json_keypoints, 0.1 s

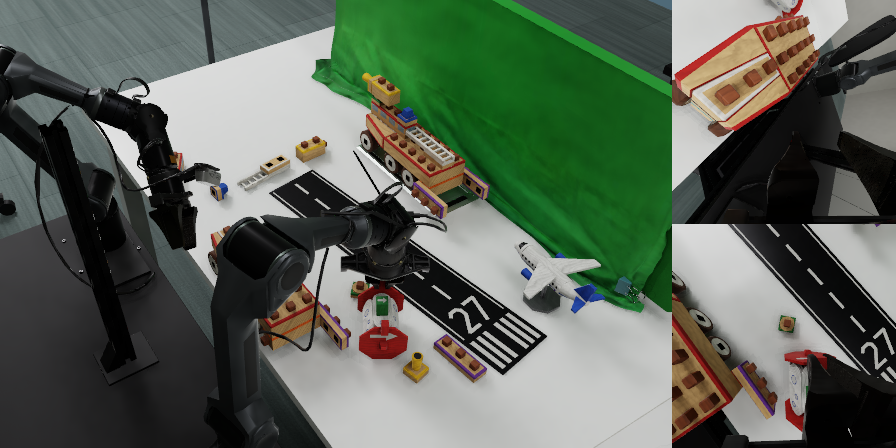R 339 -165 96, 18 29 -94, 84 -54 0, 12. L 81 66 138, -14 -76 -64, -51 -50 70, 52. Camera -192 -832 994, 41 62 -67, 84 -55 0
{"right": {"points": [317.3, -200.3, 208.4, 325.9, -156.7, 95.8, 352.6, -174.0, 95.6]}, "left": {"points": [97.6, 156.9, 214.4, 62.9, 47.8, 163.6, 99.4, 83.7, 112.7]}}

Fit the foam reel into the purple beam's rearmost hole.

{"right": {"points": [317.2, -200.3, 211.8, 331.1, -160.0, 99.1, 347.8, -170.9, 99.1]}, "left": {"points": [97.6, 157.0, 214.2, 62.1, 47.4, 164.2, 99.6, 84.1, 112.0]}}
